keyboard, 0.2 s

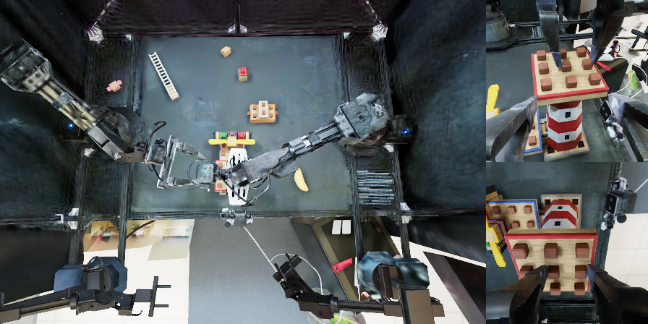R -29 820 100, -25 97 3, -3 2 -100, 45. L -123 804 129, 96 22 -20, -19 -6 -98, 65. Camera 1035, 1 98 19, 100 -1 0

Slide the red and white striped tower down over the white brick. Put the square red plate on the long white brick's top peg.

R> f1 w1 x12 L> f1 s1
